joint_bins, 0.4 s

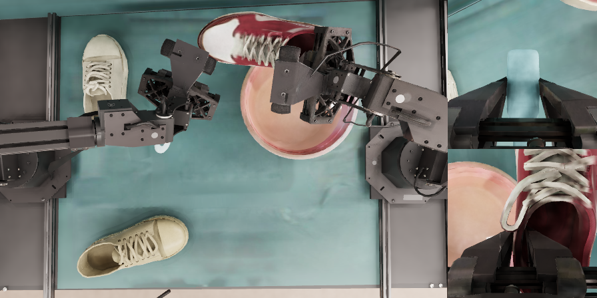R joints -19 -17 21 -18 61 -13, 172 -150 253, 40 30 -86, 91 -7 40, 11. L joints 8 9 12 39 63 -77, 175 70 145, 57 -8 -82, -33 -93 -14, 31. Camera 4 -9 854, 3 0 -100, 0 -100 0

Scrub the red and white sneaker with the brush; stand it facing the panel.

158 96 149 101 144 152 0 138 128 119 109 121 168 0
